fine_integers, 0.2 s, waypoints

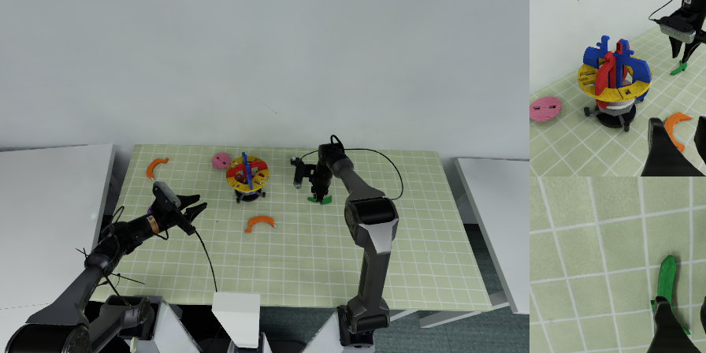R 405 -217 57, 1 1 -100, 99 -16 1, 25. L 265 146 212, 65 -68 -35, -73 -69 -1, 26. Camera -128 -32 944, 55 0 -83, 3 -100 2
40467,-21746,5653,23915,20364,133,2522,26471,14622,21242,20775,-9008,14551,2622

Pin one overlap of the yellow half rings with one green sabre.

40426,-21797,4763,23921,20361,103,2494,26484,14626,21245,20776,-9011,14552,2521
